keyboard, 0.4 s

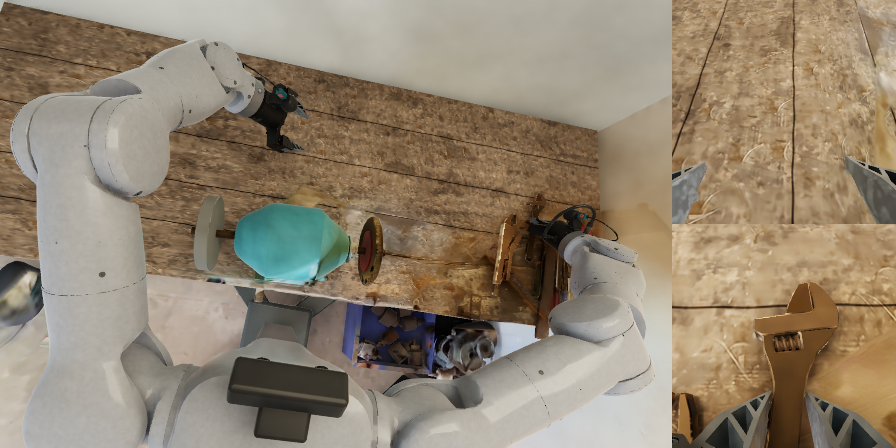R 695 835 206, 8 82 57, 99 0 -15, 19. L 43 755 373, 71 70 -4, -6 0 -100, 81. Camera 848, 16 97 20, 99 -16 0

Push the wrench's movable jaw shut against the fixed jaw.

R> l1 z14
